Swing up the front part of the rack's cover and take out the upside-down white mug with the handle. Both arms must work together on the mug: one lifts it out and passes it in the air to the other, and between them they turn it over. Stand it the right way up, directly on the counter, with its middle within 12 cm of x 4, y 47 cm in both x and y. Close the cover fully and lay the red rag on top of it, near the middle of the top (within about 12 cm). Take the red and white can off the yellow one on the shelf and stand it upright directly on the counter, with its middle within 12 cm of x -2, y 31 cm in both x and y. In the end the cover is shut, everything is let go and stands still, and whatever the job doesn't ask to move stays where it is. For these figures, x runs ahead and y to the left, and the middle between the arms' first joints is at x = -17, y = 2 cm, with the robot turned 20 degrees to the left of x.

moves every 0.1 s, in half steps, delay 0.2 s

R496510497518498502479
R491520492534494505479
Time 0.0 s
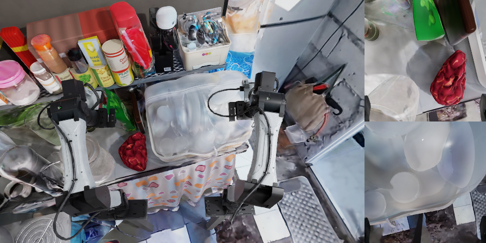C558 R556671368495588546600502506098 L418677360501591542600497502098

R486522489550492506468
R484502499564490507479
R484492511570488506468
R484492519570486506478
R484492519571484504468
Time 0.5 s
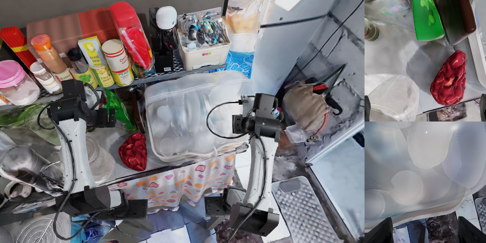C558 R554680362492576564600505507048 L418677360501591542600497502098

R482488519571484504479
R482486521569484504481
R481486525565484503491
R484488531559488502500
R485494536553492502500
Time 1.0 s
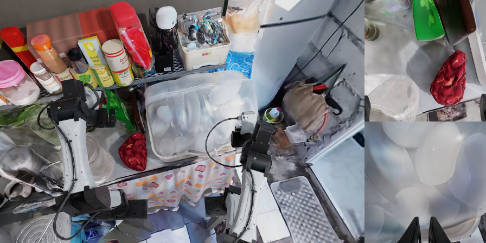C558 R552688361485547587599504515005 L418677360501591542600497502098

R490478531540494502500
R494462521531496500500
R495450515525496499500
R494464509516496499500
R493474505512496500500
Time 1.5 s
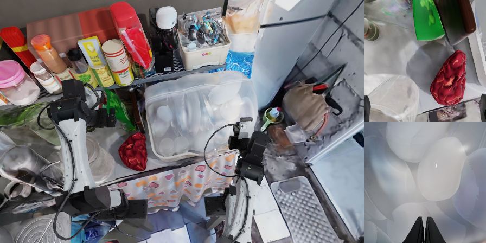C558 R552689364484533593599503516005 L418677360501591542600497502098

R491480502508496500500
R492484500506496501500
R494490499
R498494500
R500496500
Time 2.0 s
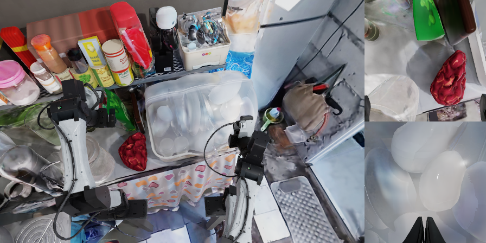C558 R550687365482529594598502518005 L418677360501591542600497502098

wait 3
R502500502
R500502508
R499504516
R497506524
R502508523
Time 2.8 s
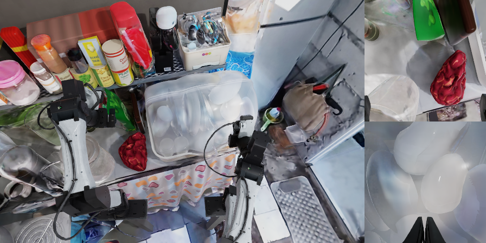C558 R550686365481528594598503519005 L418677360501591542600498502098

R504508521
R501498527490502498500
R498488532482502496500
R496476538475502495500
R496480540469502494500
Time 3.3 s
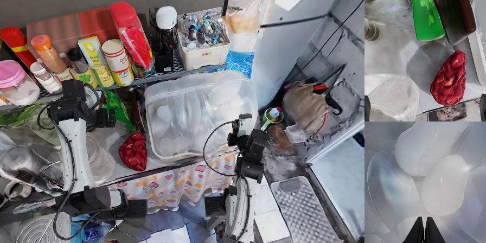C558 R549684367482531593598503518005 L418677360501591542600498502098

R496490538463502493500
R496496538459502492500
R496502538457502491500
R496508540455502491500
R494516540457502491500
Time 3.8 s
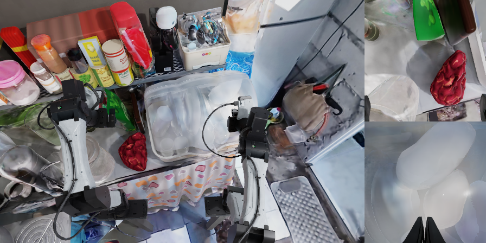C558 R548673375483546587598503518005 L418677360501591542600498502098

R495524536455502491500
R499542514461502492500
R502554500469502494500
R502568490472502496500
R501572494474502497500
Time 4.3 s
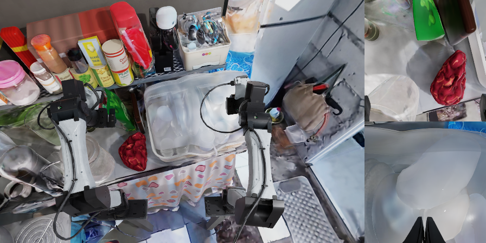C558 R546667385483557581598503518005 L418677360501591542600498502098

R500500500500500500500
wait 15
R508504471
R514504442
R514504419500502500500
R511518413506500501500
R507536416509496504500
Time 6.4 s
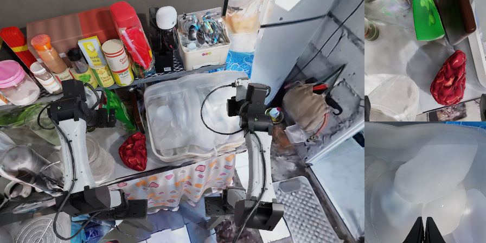C558 R548667379486556581599502516005 L418677360501591542600498502098

R507556422511494504500
R502536451511492504500
R495534464516490503500
R494538468520488502500
R500560461520490502500
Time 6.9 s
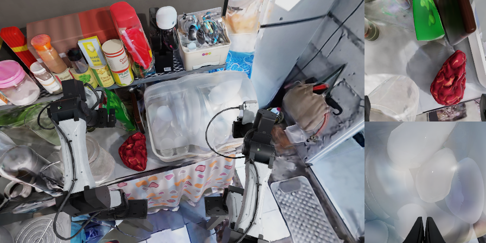C558 R552674364487551585599503513005 L418677360501591542600498502098

R497566465520490502500
R491560474522488500500
R487560481522486500500
R490542490518488500500
R488538498521488498500
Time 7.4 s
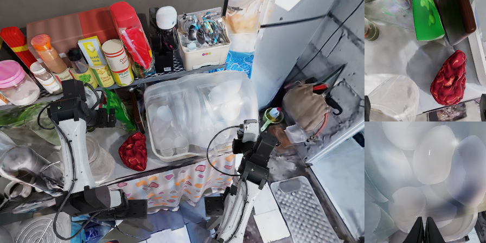C558 R554693355487544589599505512005 L418677360501591542600498502098

R487542505523488498500
R482536529521490498500
R480518549518492500500
R483454554509494496500
R499414547497502495500
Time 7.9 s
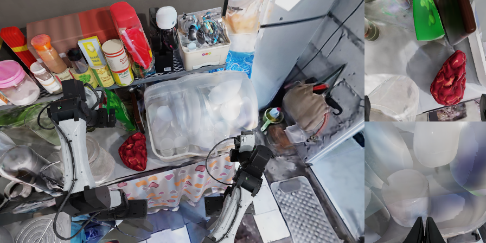C558 R550703358480538590598504519005 L418677360501591542600498502098

R507382544489508494500
R503356547494506491500
R496354558496504491500
R494374560489504492500
R491398565485506495500
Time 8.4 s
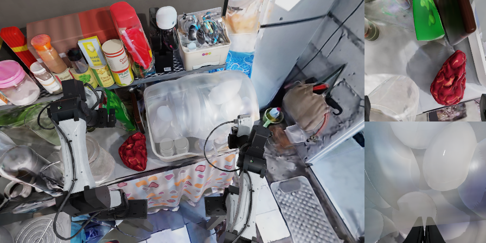C558 R549684368481550585598503520005 L418677360501591542600498502098

R488410569483506495500
R493436558484508497500
R496458542488508498500
R499474524492508498500
R497472524
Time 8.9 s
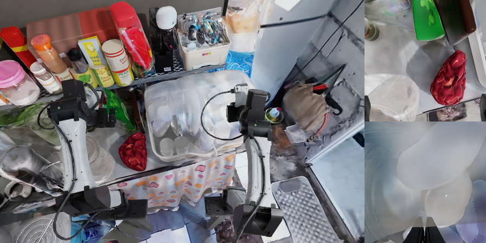C558 R546672380484562577598503518005 L418677360501591542600498502098

R496468528504502499500
R496464532508502500500
R495460536510500500500
R494458540512500500500
R491456545514500501500
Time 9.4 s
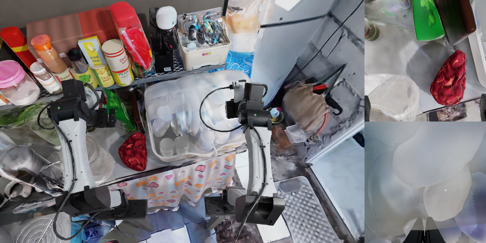C558 R546672381486568572599503516005 L418677360501591542600498502098

R491454543518500502500
R493456544520500502500
R493456544522498502500
R493456544524498501500
R491454543524498501500
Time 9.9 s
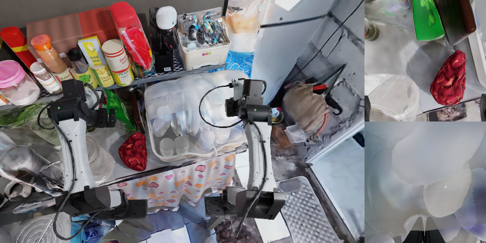C558 R546672381487572569599503515005 L418677360501591542600498502098

R491454543524498501500
R493454544524498501500
R493454544524498503500
R491454543524498503500
R498470508524498503500
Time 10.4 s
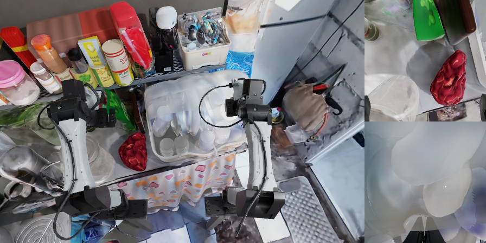C558 R546673381487572568599503515005 L418677360501591542600498502098

R506486471524500503500
R503508425518504502516
R497526383506510499516
R475546383498512500529
R465572391488518500521
R441604419479520502537
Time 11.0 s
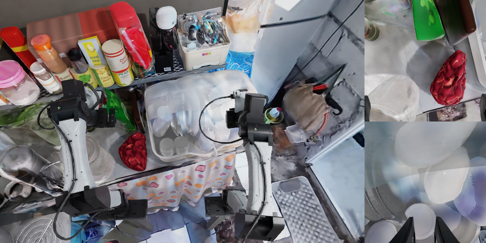C558 R544676364489565575599501514035 L418677360501591542600498502098

R435618440478528500527
R436622463480534498535
R445614477486542497522
R470598508496542499511
R483586533504536501500
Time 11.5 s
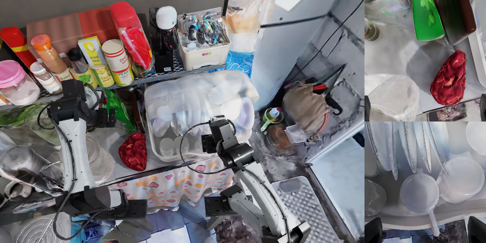C558 R524699351492577563599501513087 L418677360501591542600498502098

R499548536509528504500
R500514529513518507500
R500488518513512507500
R504490511509508504500
R507494505506508499500
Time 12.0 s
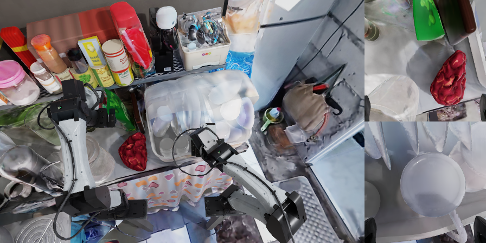C558 R522709355498577563600501501087 L418677360501591542600498502098

R509496504506506499500
R508498502504504499500
R506500499
R504502499
hold
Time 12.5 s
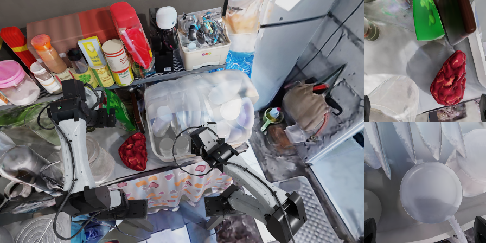C558 R523708356500575566600501498087 L418677360501591542600498502098

hold
hold
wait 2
R505510513500500500495
R509520526500500500495
R507518526
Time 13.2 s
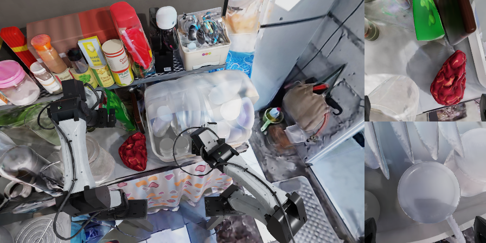C558 R524708356500575566600501498086 L418677360501591542600498502098

R495520524
R487520524498492502500
R488518518497494504500
R489520516497494504500
R489516514497494504500
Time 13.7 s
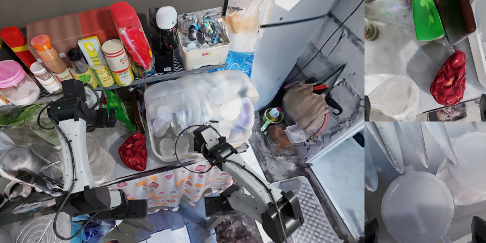C558 R526712361504575566600500495083 L418677360501591542600498502098

R489518516497494504500
R489514512498494502500
R490514510497494504500
R490516510497494504500
R489518512497494504500
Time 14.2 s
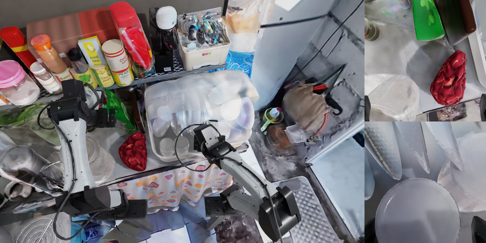C558 R526714363503575566600500495083 L418677360501591542600498502098

R489518512496494501500
R490512508498494502500
R491508506497494504500
R489506502497494504500
R491506502497494504500
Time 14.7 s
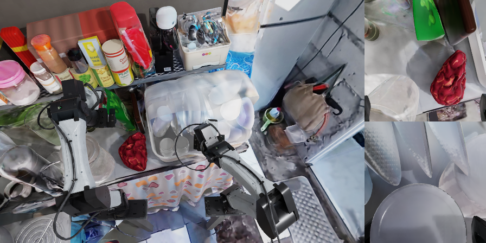C558 R526716365503575566600500496083 L418677360501591542600498502098

R490506500497494504500
R492506500495496503500
R492506498
R496504499
hold
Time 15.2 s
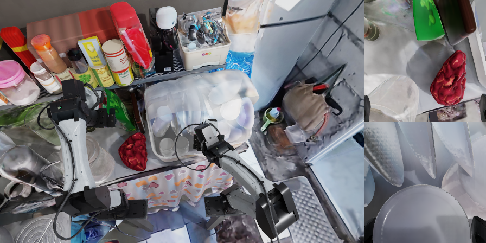C558 R525717365501576565600501497083 L418677360501591542600498502098

hold
hold
hold
hold
hold
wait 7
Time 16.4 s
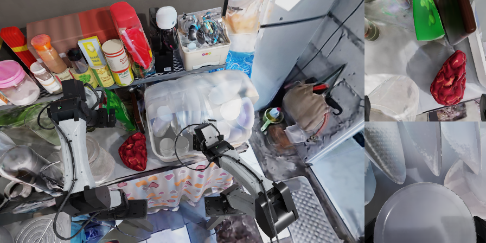C558 R525717365500576565600502498083 L418677360501591542600498502098

hold
R500500502502500498460
R500500502502500498460
R500500502502500500460
R500500502502500500460
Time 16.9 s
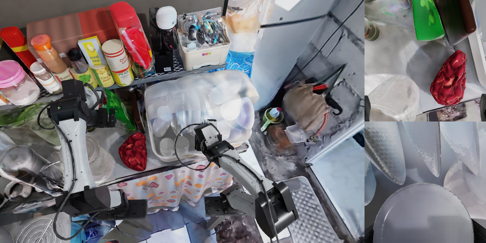C558 R525717365500576565600502498068 L418677360501591542600498502098

R500500502502500500460
R500494498
R501490494
R502484490
R504480489
R506476489
R506474489
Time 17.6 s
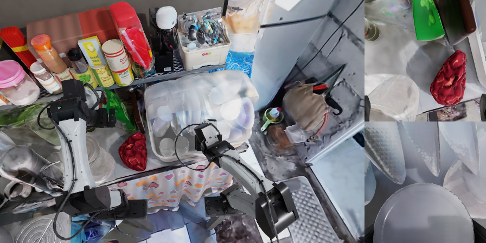C558 R525717364500576565600502498068 L418677360501591542600498502098

R504472489
R504472489
R504472489
R504470489
R504470489
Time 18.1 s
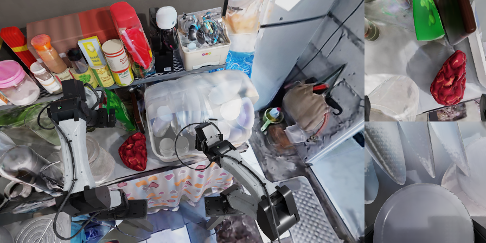C558 R525713364500576565600502498068 L418677360501591542600498502098

R504470489
R504476489
R504482491
R504486493
R504486493
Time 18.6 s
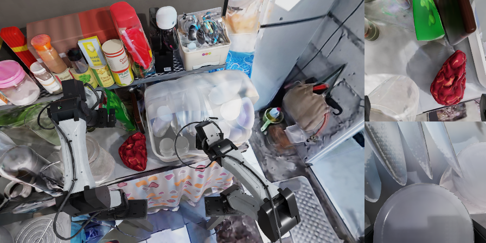C558 R526711363500576565600502498068 L418677360501591542600498502098

R504486493
R504486493
R504490493
R503496495
R503500496
R503502496
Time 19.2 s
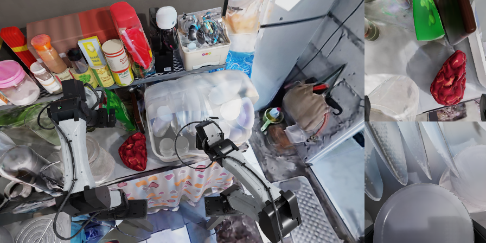C558 R526709363500575566600502498068 L418677360501591542600498502098

R501502496
R501472494 L513494505509500494500
R504442491 L527486509517500487500
R496422481497498505490 L544476513529502479500
R487416475497498514490 L556464515538502471500
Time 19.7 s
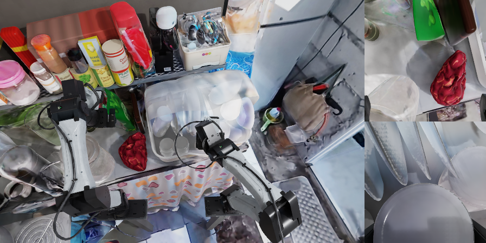C558 R526705362501576565600501497068 L418677360502590543600496502098

R461424462495496534490 L570454516544506464500
R436432451491494553490 L580448520547508460500
R422444443488494569490 L588444518548512455500
R415446444484492580490 L593442513549516451500
R419448457483492586490 L595438503549520449500
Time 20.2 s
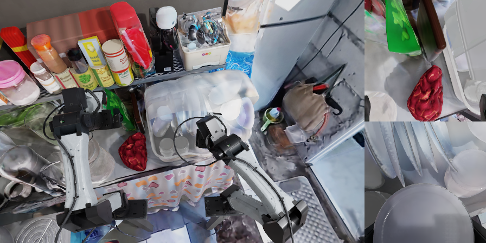C558 R521690353487578562598517499068 L430673362518577561598479498098

R423444468484492589490 L600432498549526447500
R426440481488490591490 L603434486547532446500
R429434488489488594490 L602434478547536446500
R426432493493484596490 L601442465543540447500
R424432493493480596490 L599444455543544449500
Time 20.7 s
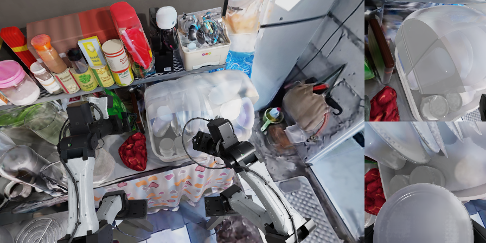C558 R515683344450569552577563490068 L449667359549548573584452475098

R422426493495478597490 L595450446538548455500
R424418491499476598490 L588456438537550456500
R427410489503476598490 L580464435534550462500
R433404489505476599490 L573474429531550465500
R440396486505478597490 L564476425528548471500
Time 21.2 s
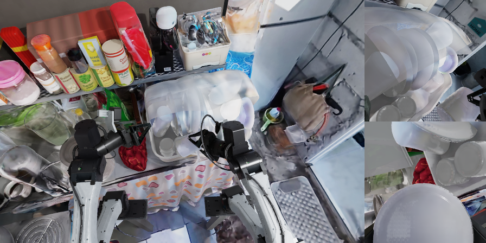C558 R508679342422541546536591480068 L466666349576519563559439447098

R446390483507478597490 L554480425527546475500
R460400488512480572490 L545486429524542480500
R472412488519482549490 L538492432524540484500
R484420489525486529490 L526486450518528489500
R488440489525488519490 L515482466516518493500
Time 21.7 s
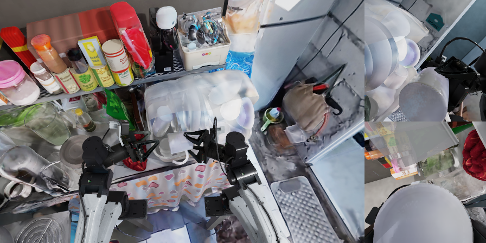C558 R502672342411510544497596473068 L476668338590503544536438430098

R490456488522488513490 L508478479513510496500
R492464490522488511490 L505484485511508498500
R494468491521490508490 L505490487508506500500
R495470495519494506490 L505490487508506500500
R498470498517498505490 L504492491506504499500
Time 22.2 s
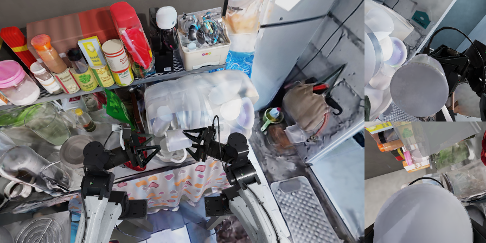C558 R501669340409504540493597476068 L477666336592500540532440426098

R500476502516500503490 L502496492
R501482504512500502490 L500500498
R501490504508502502490
R501496504
R501502504
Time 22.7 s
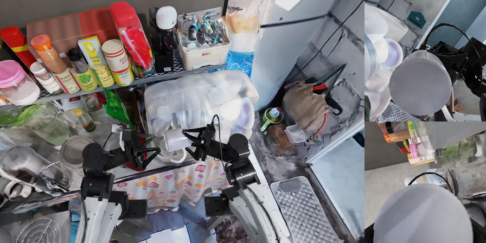C558 R500665340408498538491598483068 L478665334593498538530443423098

R501506504
R501506504
R501506504
R501504504
R500504502
L509504506
R502504502 L519506508
L524506511
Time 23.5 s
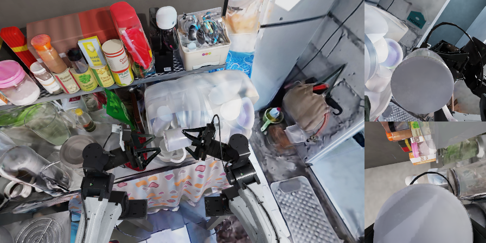C558 R500665340408498539491598484068 L479665334593498536529443423098

L519506518
L514502523502492500500
L512500523502490500500
L513500519504492501500
L513498517504492501500
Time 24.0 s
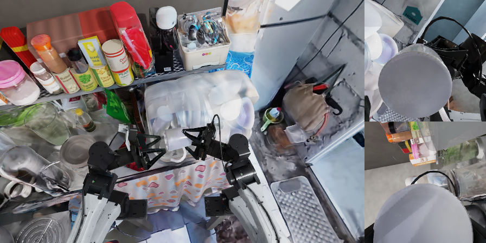C558 R501666340408498539491598484068 L484667335594499534527441424098

L513498517506492501500
L513498517506492501500
L515498517506494501500
L516498520506494501500
L518498520506494501500
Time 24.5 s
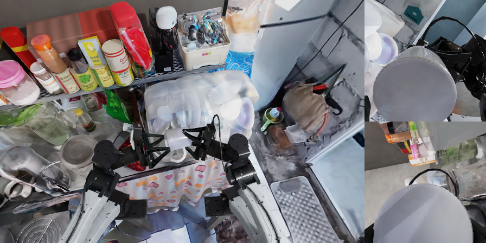C558 R501666340408499539491598483068 L486667335594499535527440425098

L519498518508494500500
L517496516508492500500
L515494515508492500500
L513492515508492500500
L513494517508494500500
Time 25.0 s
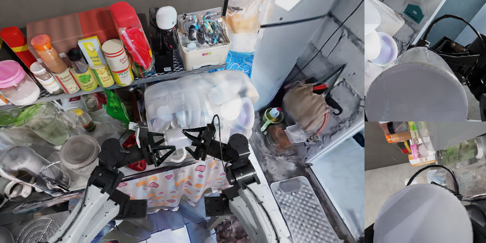C558 R501666340408499539491598483068 L491668337594500535527439425098

L511492515508494500500
L506492511508494500500
L502492509508494500500
L499490506510496500500
L499492504508496500500
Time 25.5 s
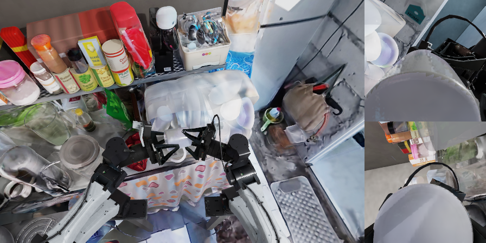C558 R501666340408499539491598483068 L493668339593500536528439426098

L499492504508498500500
L499492504508498500500
L500494502506498501500
hold
hold
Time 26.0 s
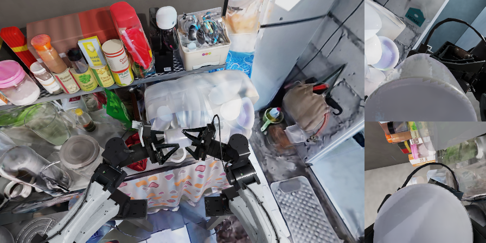C558 R501666340408499539491598483068 L493667339593498537529442424098

hold
hold
L502500500500500500460
L500500500500500500460
L500500500500500500460
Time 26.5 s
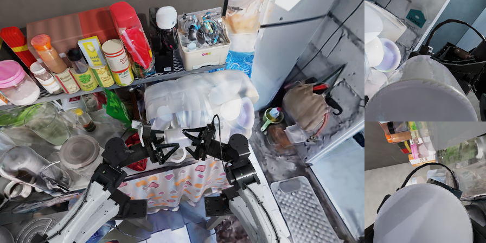C558 R501666340408498539491598484068 L493668340593499538530443424076

L500498498500502500460
L500498498500502500460
L500498498500502500460
hold
hold
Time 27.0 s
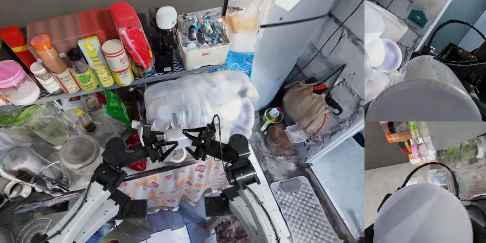C558 R501666340408498539491598484068 L492668340592499538531442424072

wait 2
L503498496
L503498496
hold
R500500500498500500528
R500500500498500500528
R500500500500500500525
L496484499505498495490
L494478499509496494490
L496478499507496493490
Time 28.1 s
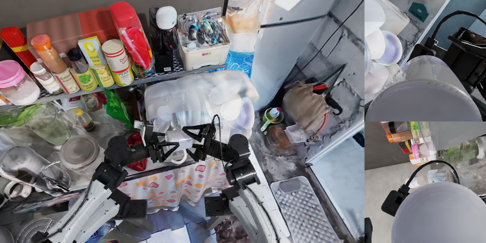C558 R501665340408498539491598484095 L493671340593503536530440426072

L496480501507496495490
R530504504 L460478494506494499490
R558506506 L424478485505494503490
R571508504504500489496 L401476486507484524490
R557510489507490477500 L405478483505482546490
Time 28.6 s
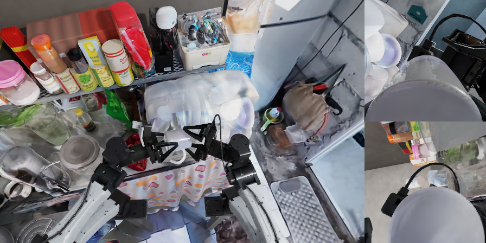C558 R506665343410497544490598486095 L488668340591500541533442425072

R533504480518486451485 L420490482501482566490
R516504483526488430487 L421518488493476576490
R511516486531494416481 L415546497484470580490
R515536489531502408487 L411558498478466581490
R522546494531510404481 L401560507473458572490
